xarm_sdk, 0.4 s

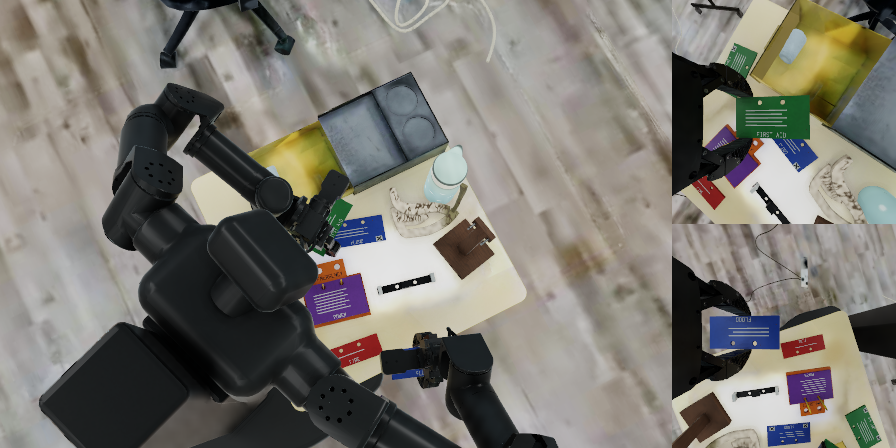R 187 -302 119, -11 9 -99, 63 77 0, 64. L 222 63 80, 0 0 -100, 24 -97 0, 78. Camera 9 -213 1981, 14 14 -98, 69 -72 0
right.set_servo_cartesian([187.3, -301.7, 119.2, -179.9, -8.2, 140.7])
right.set_gripper_position(515)
left.set_servo_cartesian([221.6, 63.2, 80.2, 179.9, 0.0, 13.9])
left.set_gripper_position(630)

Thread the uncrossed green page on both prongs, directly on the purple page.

right.set_servo_cartesian([187.4, -301.6, 119.3, -179.9, -8.2, 140.7])
right.set_gripper_position(420)
left.set_servo_cartesian([195.6, 35.4, 81.6, 179.8, -0.2, 0.2])
left.set_gripper_position(532)
